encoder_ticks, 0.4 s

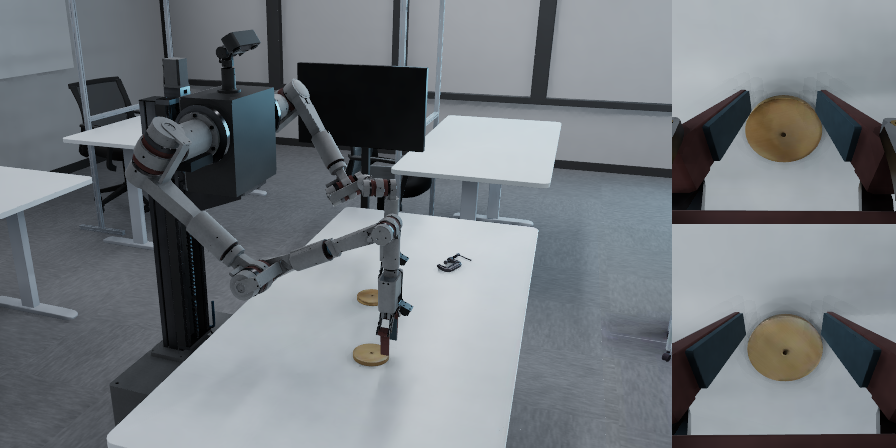R joints 144 -86 -91 -62 3 116 -2, 592 -322 41, 1 0 -100, 1 -100 0, 66. L joints -130 -110 149 -67 -26 104 -64, 503 -19 34, -1 0 -100, 1 -100 0, 59. Camera 954 -1671 865, -33 88 -34, 94 35 0
3691,1073,1017,1346,2086,3366,2026,66,566,797,3745,1285,1752,3228,1316,59

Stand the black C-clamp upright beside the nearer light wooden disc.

3691,1073,1017,1346,2086,3366,2026,66,544,799,3756,1276,1725,3239,1298,59
